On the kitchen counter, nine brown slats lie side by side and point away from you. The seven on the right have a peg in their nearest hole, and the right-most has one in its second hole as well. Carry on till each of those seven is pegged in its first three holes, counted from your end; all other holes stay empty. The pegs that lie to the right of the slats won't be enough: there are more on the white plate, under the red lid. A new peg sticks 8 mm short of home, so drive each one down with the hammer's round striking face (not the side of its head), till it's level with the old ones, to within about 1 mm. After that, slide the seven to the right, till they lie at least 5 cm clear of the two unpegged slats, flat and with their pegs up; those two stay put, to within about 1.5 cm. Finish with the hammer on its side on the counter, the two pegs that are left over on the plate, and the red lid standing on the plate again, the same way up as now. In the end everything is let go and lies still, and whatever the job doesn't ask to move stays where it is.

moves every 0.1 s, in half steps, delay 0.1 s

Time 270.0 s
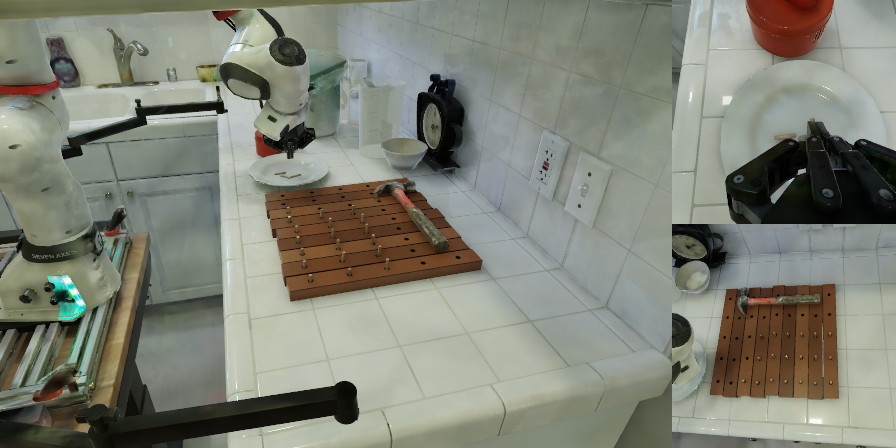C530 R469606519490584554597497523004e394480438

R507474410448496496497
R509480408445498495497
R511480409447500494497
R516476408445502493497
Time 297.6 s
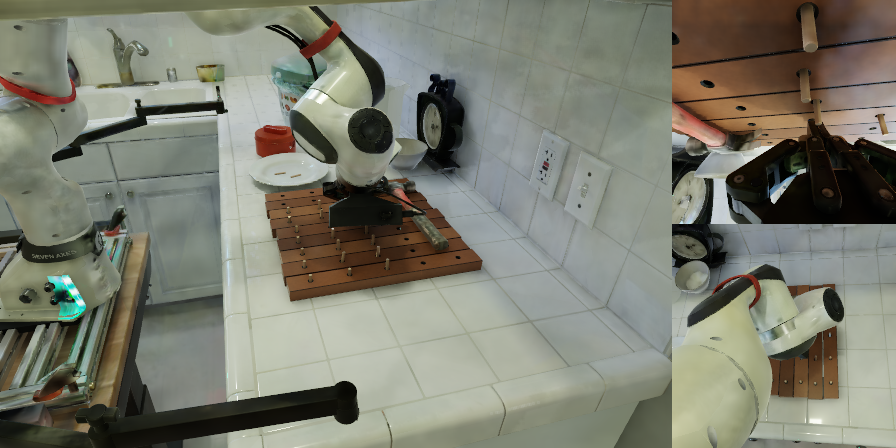C530 R507613469495571570400501492004e419491424

R499496498
R496498498
R496498498
R496498498
R496498498
R496498498
R496498498
R496498498
R493502498
R488506497
R483508495
R481512495
R483510495
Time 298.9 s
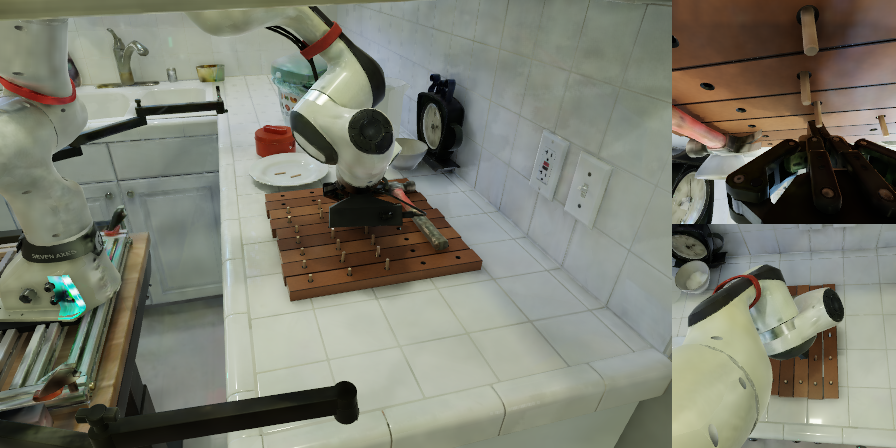C530 R507613469495571570400500492004e419491424

R485506497
R492504499
R497504500
R503504500
R507502502
R504502502
R504500502
R504500502
R504500502
R504500502
R504500502
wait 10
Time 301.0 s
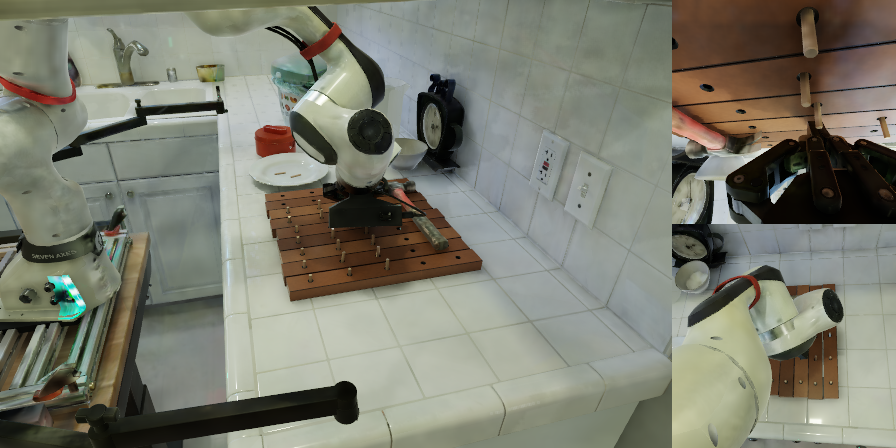C530 R507614469495571570400501492004e419491424

hold
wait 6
R500500500500500500533
R500500500500500500533
R500500500500500500530
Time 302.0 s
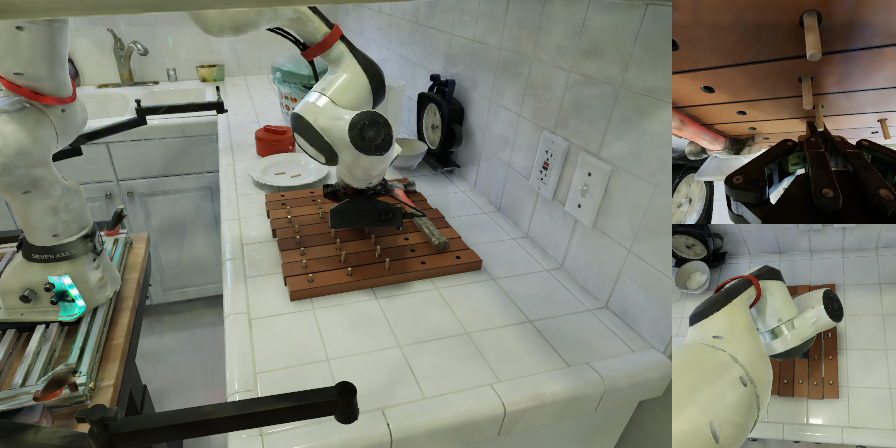C530 R507614469495571570400501492011e420491424

R497500500500500500521
R494486499501500502511
R494472499
R494444499
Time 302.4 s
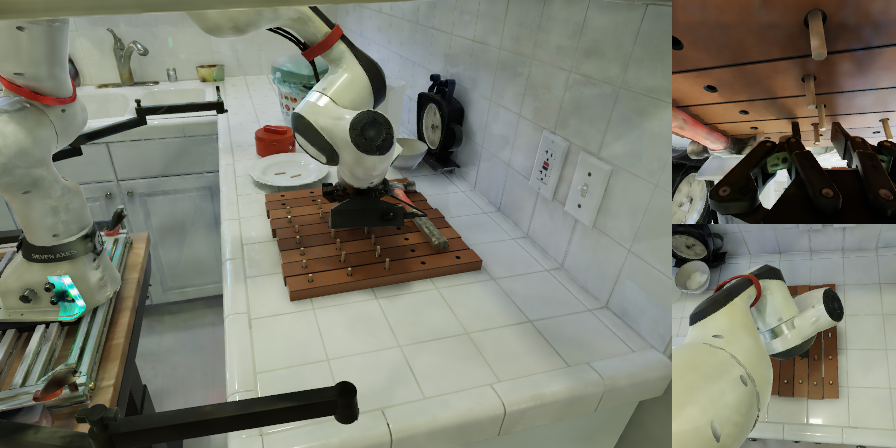C530 R508614469495571570400501492038e419491424

R492418499
R489426499498534535500
R485444494494568569500
R480468491490590593500
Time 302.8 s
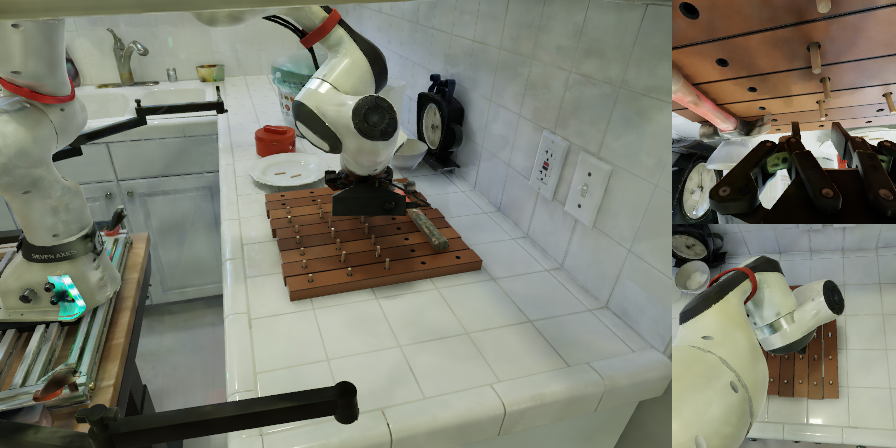C530 R510606470497570571400495500038e417490424

R475484492492570576500
R475492494492576583500
R473492496491588594500
R475492494490598603500
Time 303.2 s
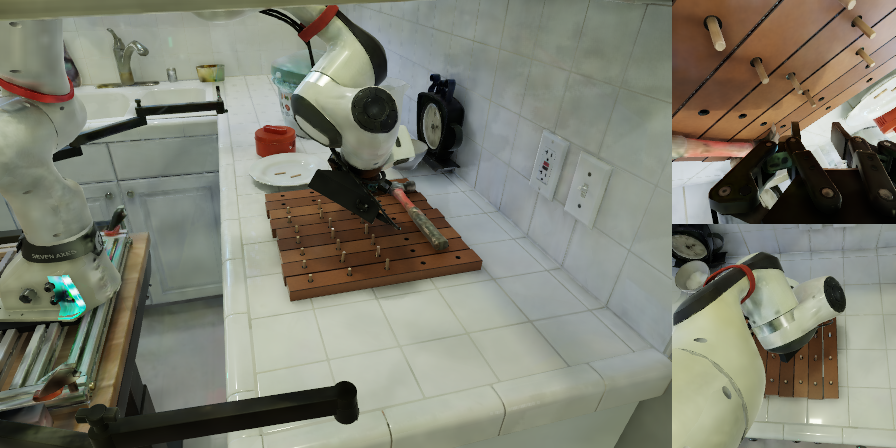C530 R510604470497571571413463533038e416489425

R476492496493576580500
R476490496492580586500
R476490496491590594500
R476490496491600604500
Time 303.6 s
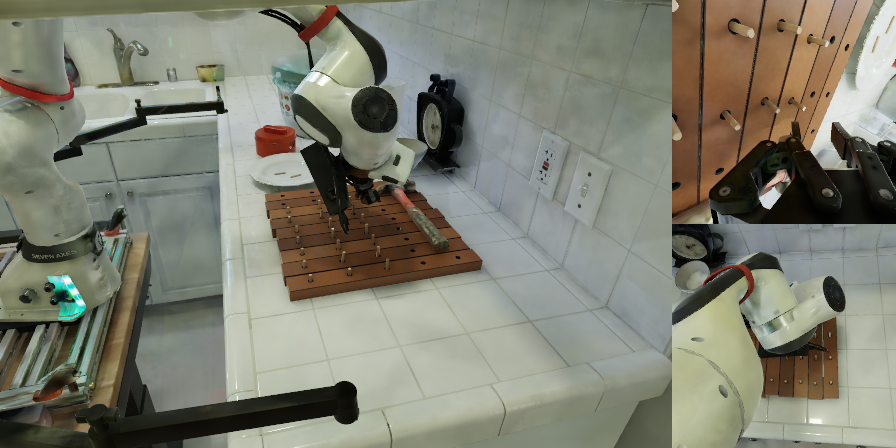C530 R510605470496571570457435563038e416489425

R476490496494578582500
R476488499494582585500
R478488498492592596500
R476488499493602603500
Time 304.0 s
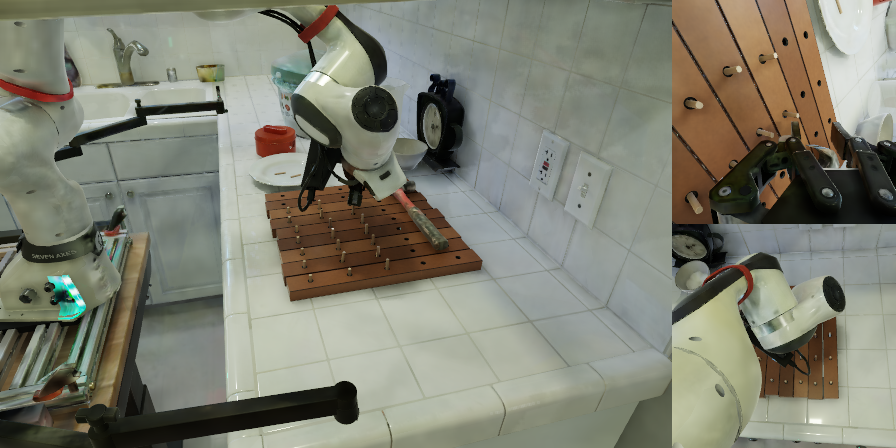C530 R511605469495572570525433570038e416489426

R476486499494580582500
R472486497490558552500
R466486496486540524500
R466480496475538510500
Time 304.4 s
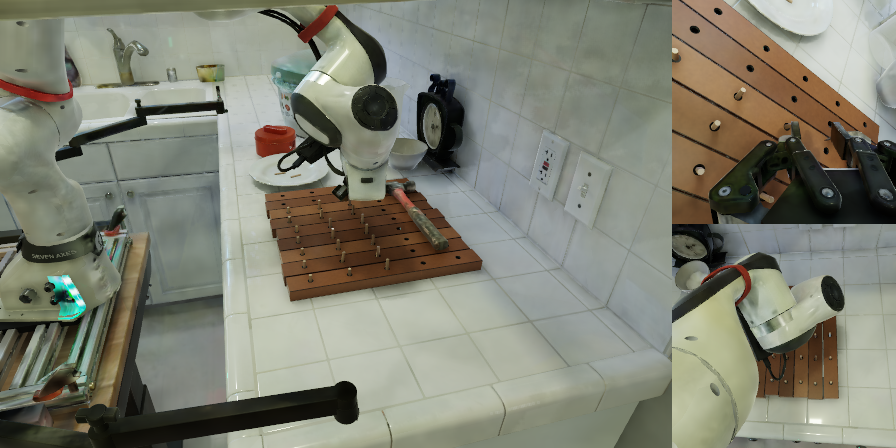C530 R511605469495572569569453555038e415488427

R465472495466540502500
R472472497460542499500
R478476498459544497500
R496484501458544495500
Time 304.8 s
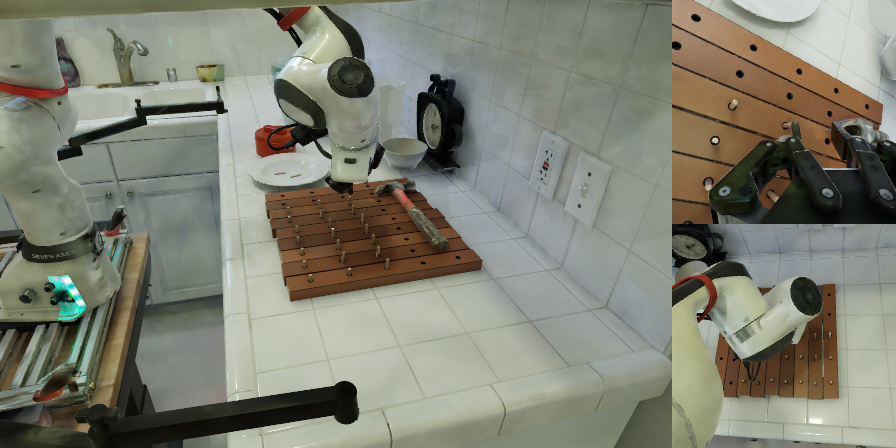C530 R511604470506582558579460547038e408484430

R512492503458544495500
R539496507461542496500
R558498512464540493500
R553500509473532496500
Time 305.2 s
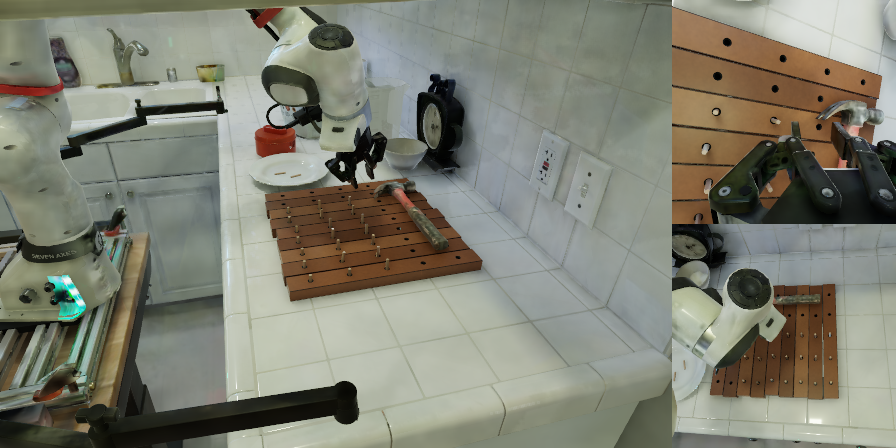C530 R515602472519591537586467539038e404483433

R562504510476530496500
R565506504478528498500
R567506503479528496500
R559504506481524495500
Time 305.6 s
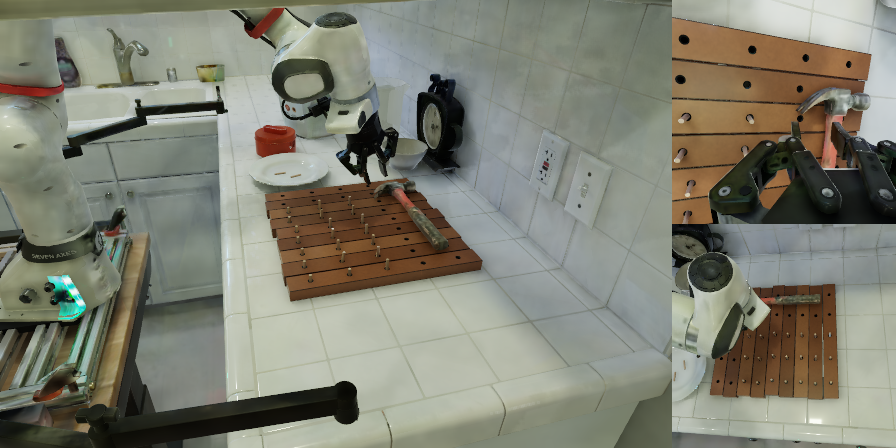C530 R523601474524594522590469532038e407484436

R548510505485520497500
R538514503488516497500
R531514501490514498500
R526514497493512498500
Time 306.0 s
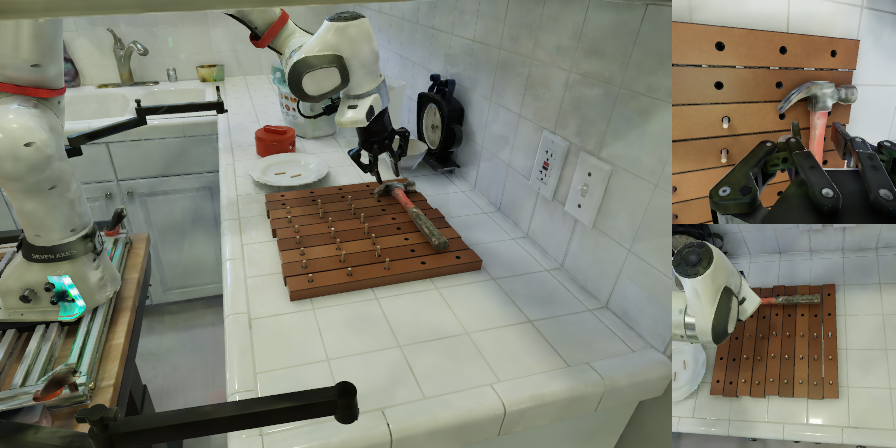C530 R529602476527595514591470528038e410487440

R524512498493510498500
R522512498493510498500
R523512500493510498500
R517508499493508498500
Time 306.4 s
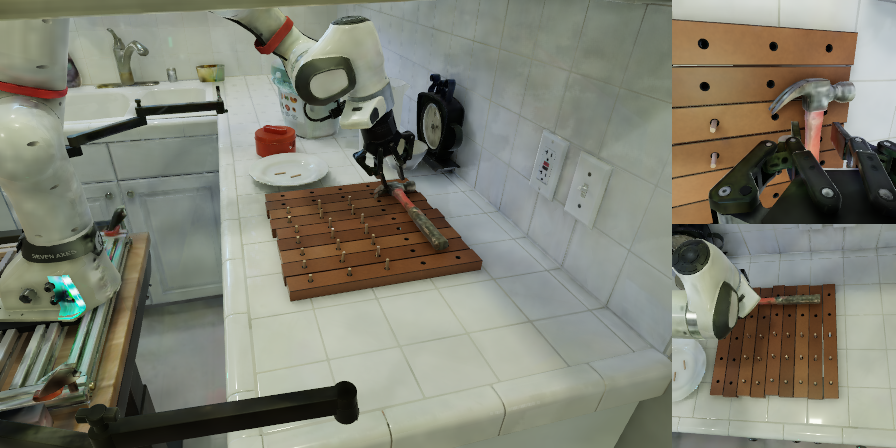C530 R532605476528595510592470525038e413489442

R512504498496506498500
R507502497496506498500
R505498493499506498500
R503498495499506498500
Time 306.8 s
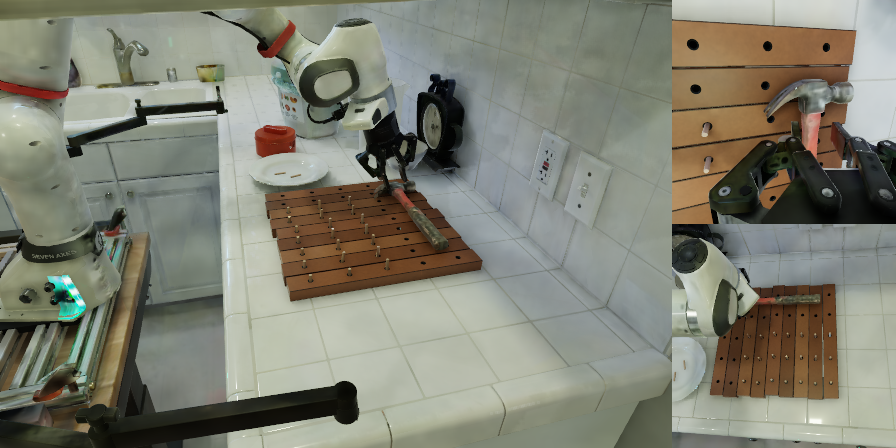C530 R533606477528596509592470525038e414490443

R503498495
R502498496
hold
hold
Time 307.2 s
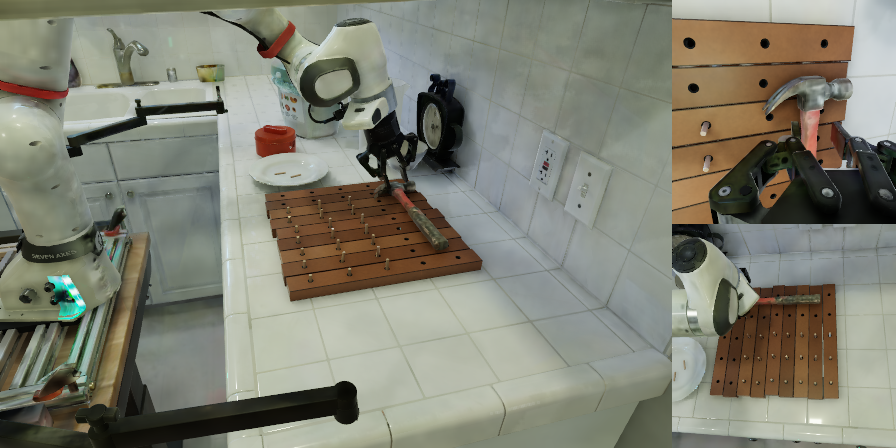C530 R534606476529595508593470523038e414490443

hold
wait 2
R503514500
R507526499500498500500
R507530499
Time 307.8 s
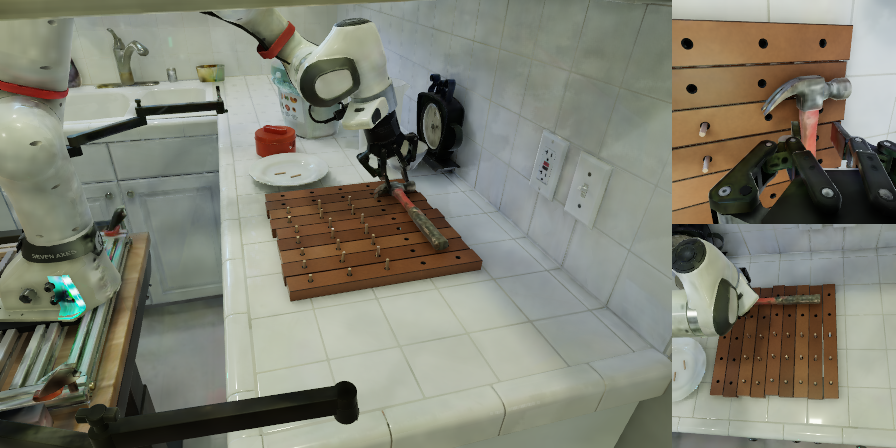C530 R534606476529595507593470522038e415490444

R508532501
R510528502
R512524503
R511518504
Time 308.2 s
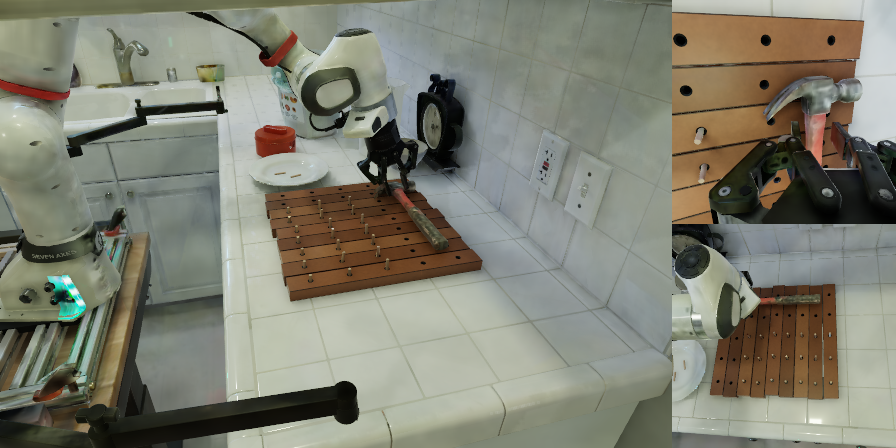C530 R535610476529595507593470523038e417492445

R511518504
R511518504
R511514504
R509512505
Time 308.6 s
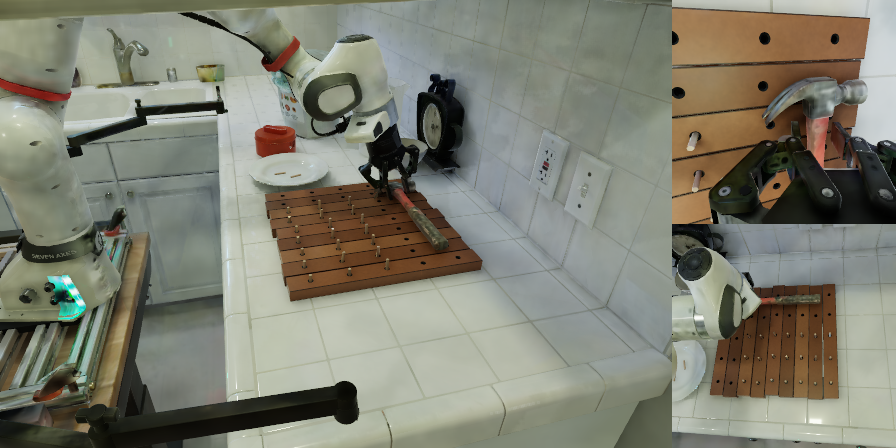C530 R536613476529595506593470523038e418494446

R508508504
R507504505
R505502503
R505502503
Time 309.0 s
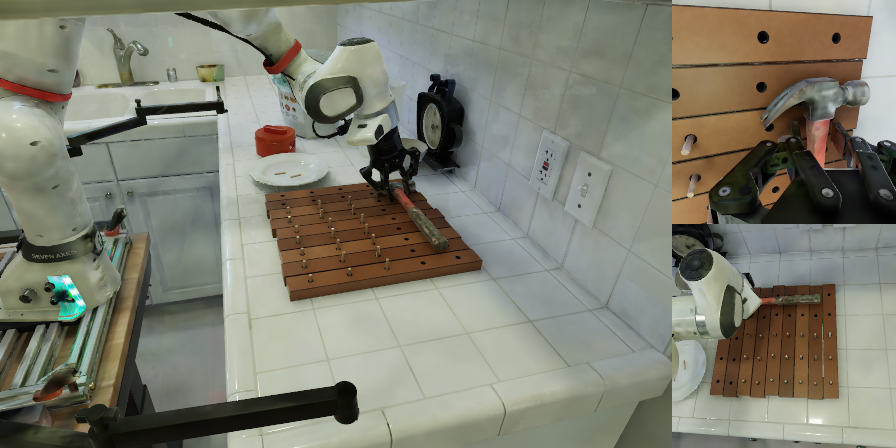C530 R536614476530595506592470523038e419494446

R503502503
R503502503
R501502504
hold
hold
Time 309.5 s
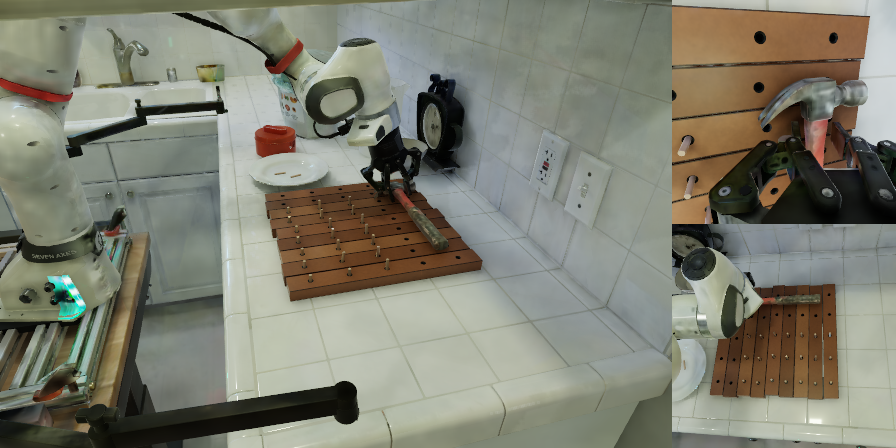C530 R537614476529595507593470523038e420495445

hold
hold
hold
hold
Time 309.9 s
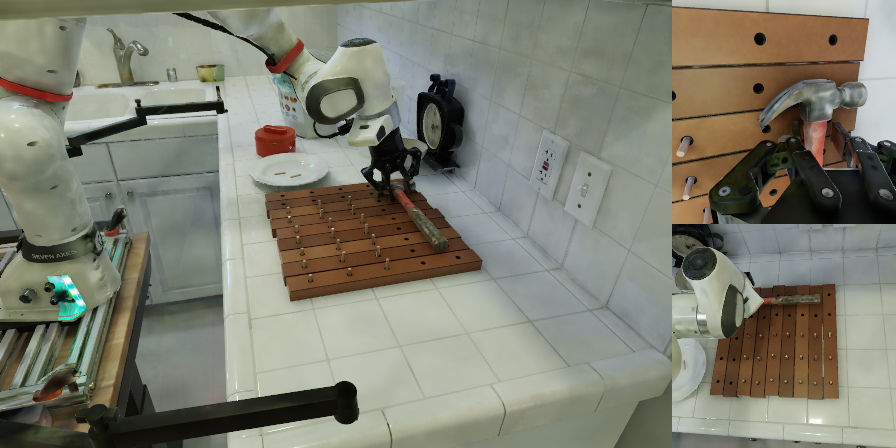C530 R537614476529595508592470523038e420495445

R500500500498498501463
R500500500498498501463
R499500498498500501467
R499498498500500500477
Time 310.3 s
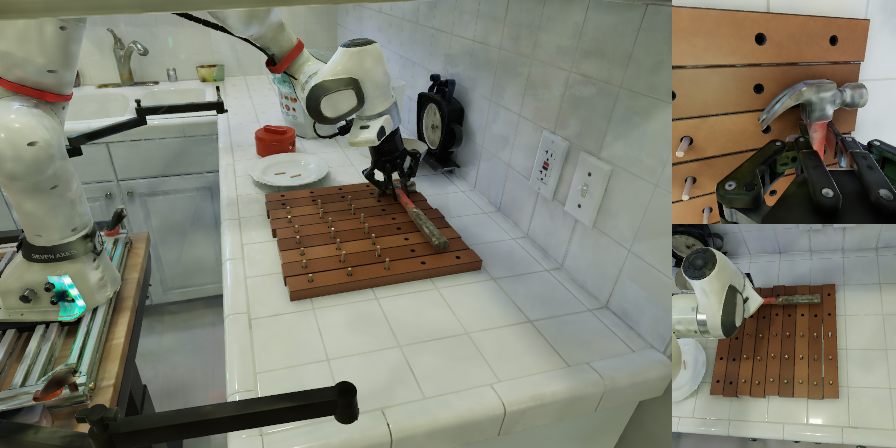C530 R537614476529595508592470524023e420495445

R499498498500500500477
R499498498500500500477
R488486494
R475476492
R460460489
R446444484
R420426474493494503490
R400414465485488507490
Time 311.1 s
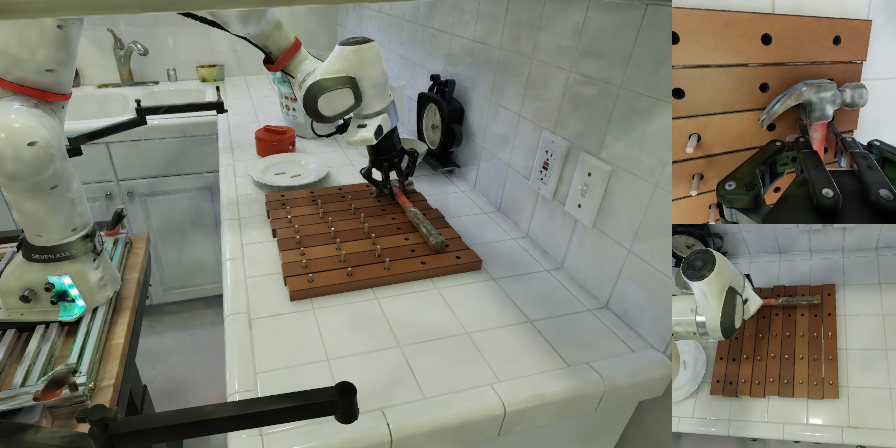C530 R535613476529595508592470524023e417493444

R386420453476482512490
R381430447470478517490
R404448457476484512490
R408458456476484512490
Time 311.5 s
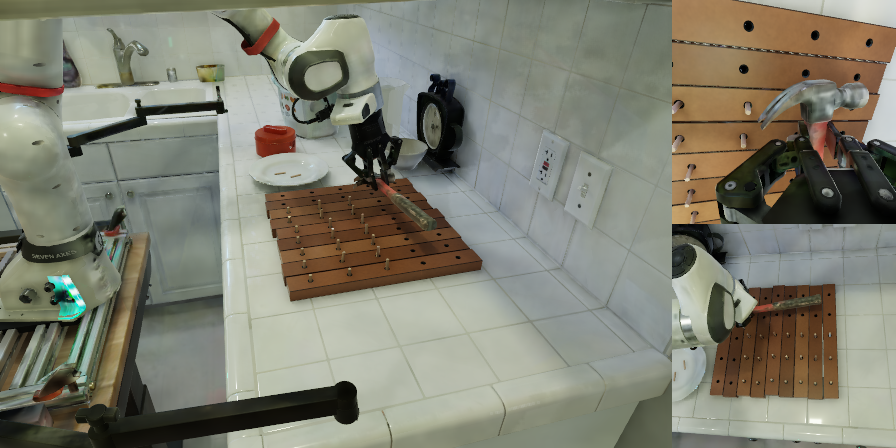C530 R523605471522597500591479537023e408486441

R406464453473482511490
R414470456475486510490
R408466456473484511490
R404462454472482513490
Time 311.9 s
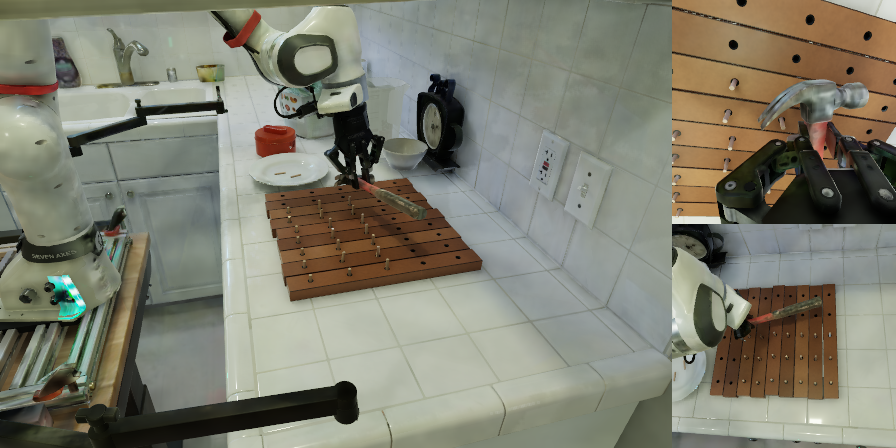C530 R514603467517598491588489546023e403483438

R415462458475484510490
R412460458475482510490
R405460456470478511490
R419466460476480509490
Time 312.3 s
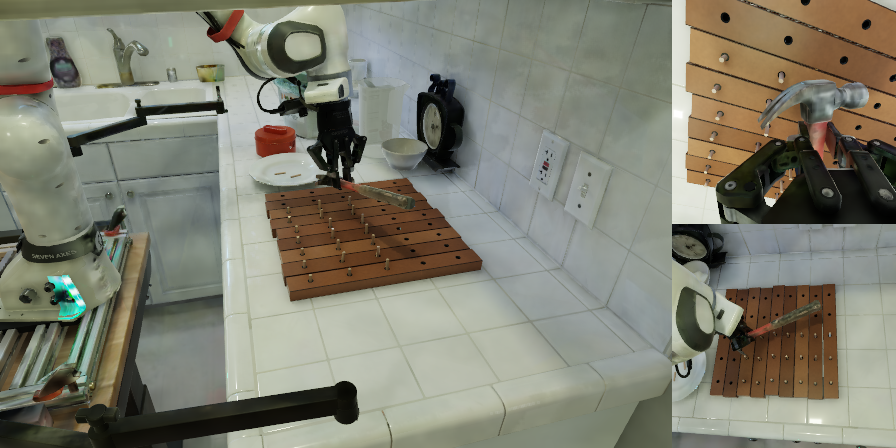C530 R502600462510597479583504556023e397480435

R412464461473476511490
R408464456469472512490
R427466464473478508490
R426466465473476508490
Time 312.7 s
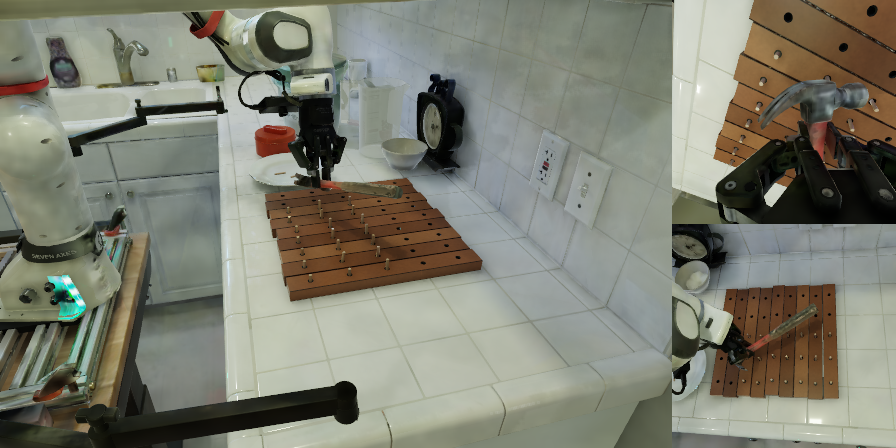C530 R491598458506594467576517563023e391479433

R420464461470474511490
R417464457466470515490
R415462458461468516490
R431462465461466516490
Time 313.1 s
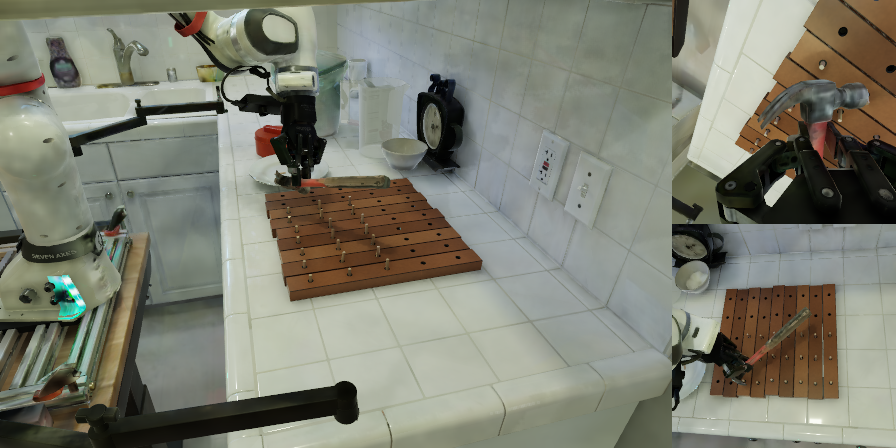C530 R482597455503590457567530568023e388478432

R449464472460464514490
R475466482458464515490
R494468489458464515490
R518472501457466517490
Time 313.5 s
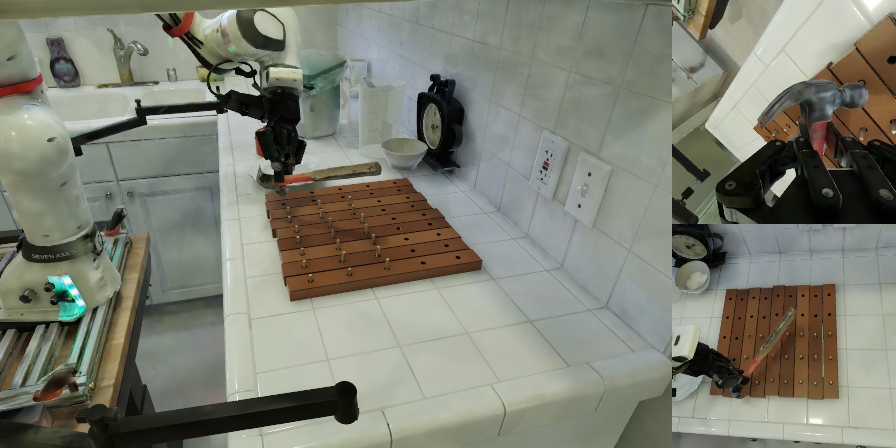C530 R473594453503580440550551570023e386477433

R539474510457466517490
R555476517455466518490
R564478523454466516490
R570480526454466516490
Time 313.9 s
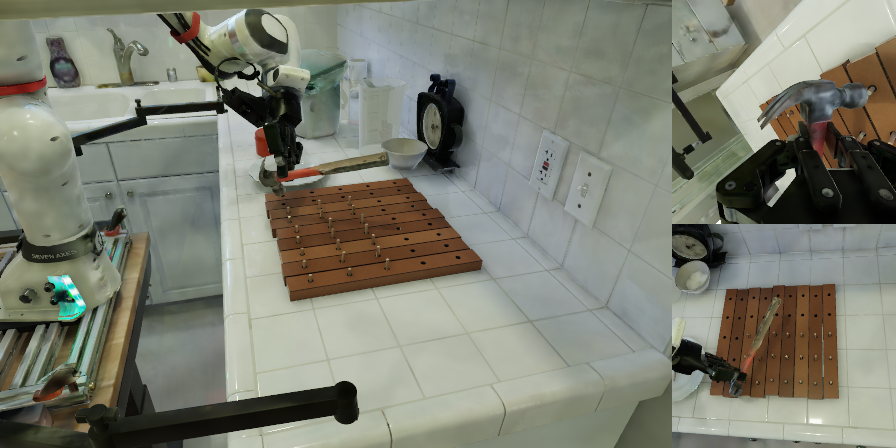C530 R474593454507570429534565568023e390479438

R571480528454466516490
R572480529454468516490
R573478531454468516490
R573478534454468516490
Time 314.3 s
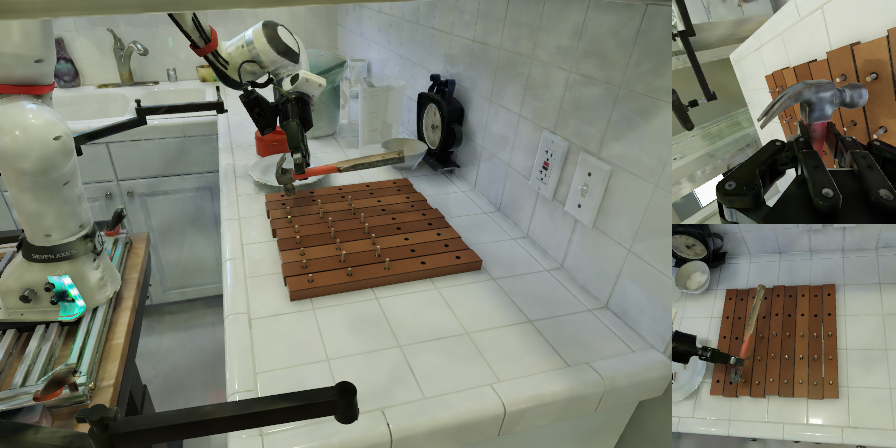C530 R483593459514555418513581557023e400485450

R572478535453466515490
R568478533457470514490
R563476531462472510490
R554484526468478505490
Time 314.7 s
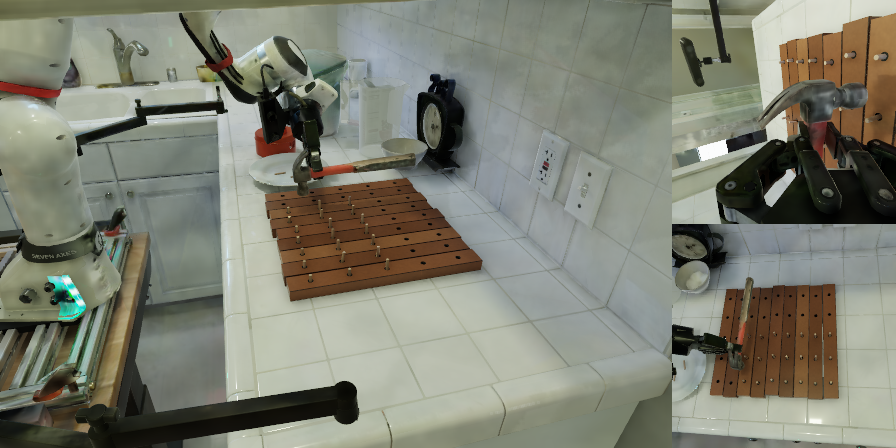C530 R491595464522542412496591542023e407492458

R546486519474484503490
R534486514480488501490
R529486507485492497490
R525482506488494494490
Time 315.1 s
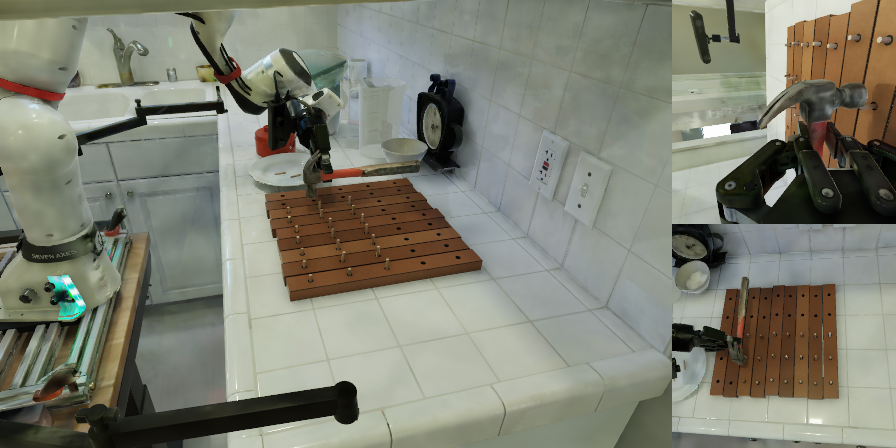C530 R496598467527535410489594533023e410497463

R524482504489496493490
R524478504489496493490
R522480502491496492490
R525484503492496493490
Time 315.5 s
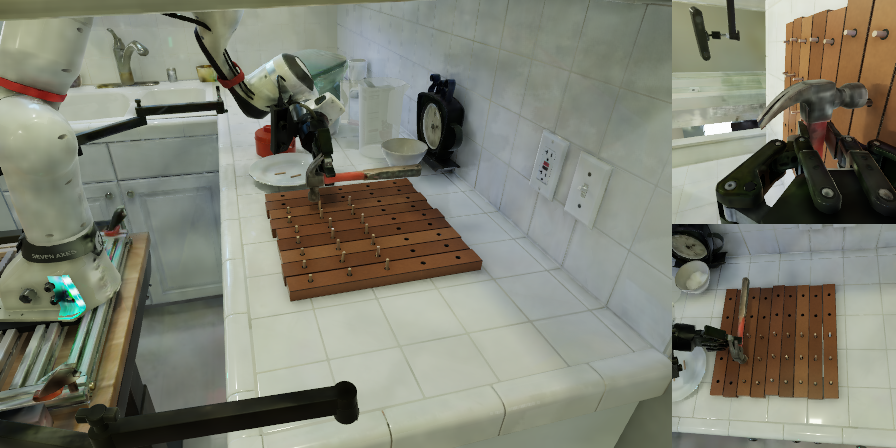C530 R497599467527534410489594532023e412499465

R522486502492496493490
R521486501492496493490
R521486501494496492490
R518486501495494494490
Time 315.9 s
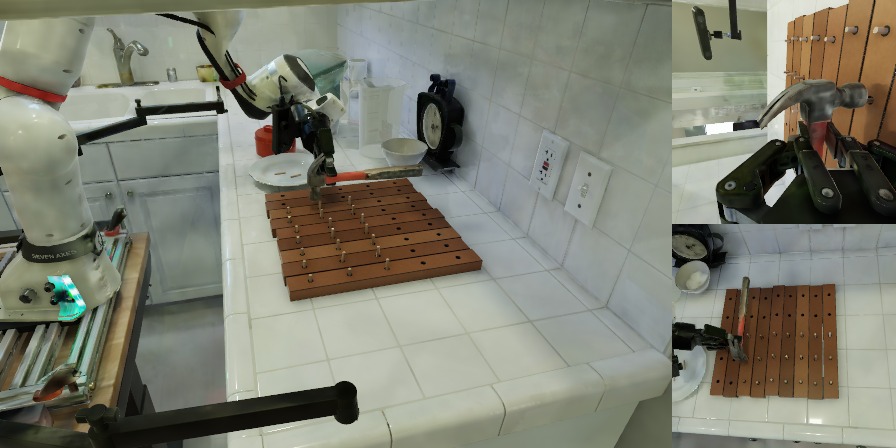C530 R497599467527533409489594531023e412499465

R518486501495494494490
R516486500495496494490
R510486500498498494490
R506488501
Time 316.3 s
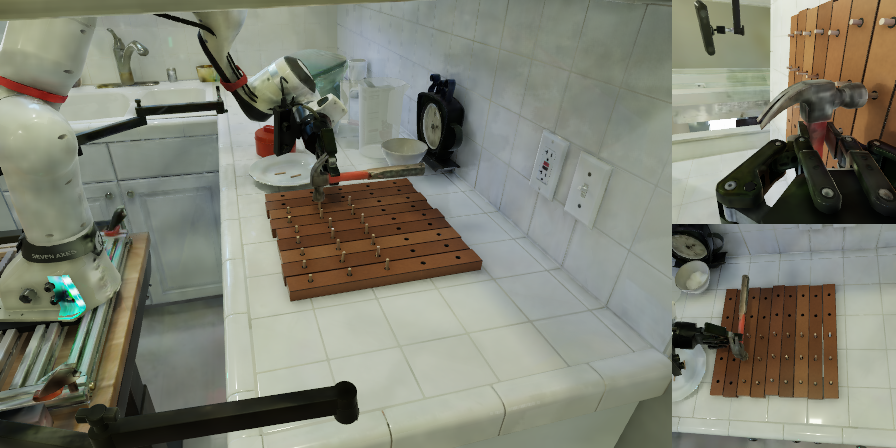C530 R499599467529531409489595529023e413500466

R501488502
R498492501
R494494499
R495496497
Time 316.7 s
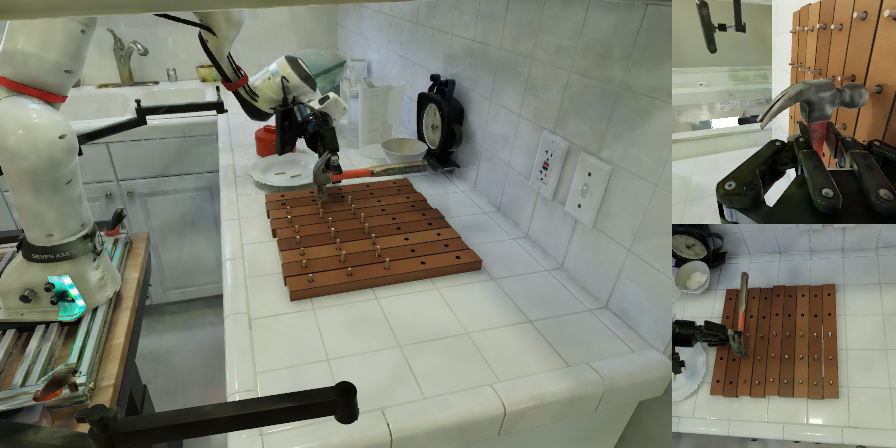C530 R500598468530530409490595529023e413500466

R495496497
R496496495
R495496497
R496496498
